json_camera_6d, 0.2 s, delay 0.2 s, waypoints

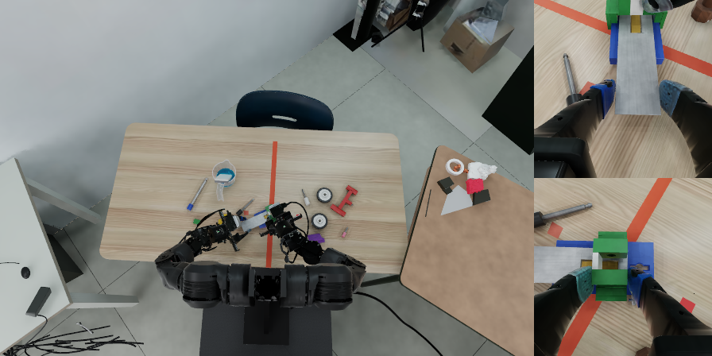R 27 144 1290, -31 -35 89, 90 -41 15, 30. L -79 181 1297, 80 -17 58, 41 86 -31, 40. Camera 1324, -1 -35 -94
{"right": {"position": [0.027, 0.144, 1.290], "rotation": [-0.309, -0.845, -0.437, 0.900, -0.408, 0.152], "gripper": 0.030}, "left": {"position": [-0.079, 0.181, 1.297], "rotation": [0.445, -0.481, -0.755, 0.410, 0.859, -0.306], "gripper": 0.040}}

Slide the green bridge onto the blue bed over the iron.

{"right": {"position": [0.016, 0.150, 1.288], "rotation": [-0.294, -0.852, -0.434, 0.905, -0.394, 0.161], "gripper": 0.000}, "left": {"position": [-0.079, 0.181, 1.297], "rotation": [0.444, -0.483, -0.755, 0.409, 0.859, -0.309], "gripper": 0.000}}
